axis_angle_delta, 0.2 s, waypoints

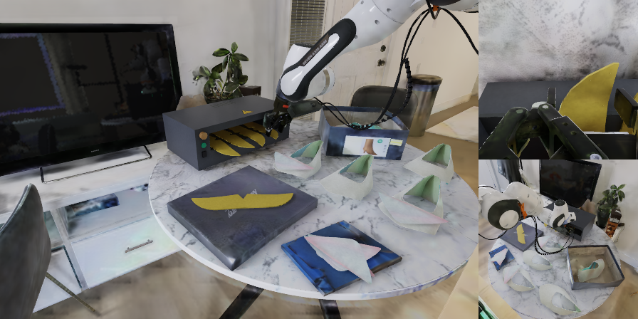R 804 -91 76, 33 -2 -94, 6 100 0, 64. Camera 144 627 445, 69 -56 -45, -64 -77 -2

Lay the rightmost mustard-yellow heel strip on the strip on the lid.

position: 0.8 0.0 -0.7; rotation: -0.80 -0.38 0.47 0.5; gripper: 2.4
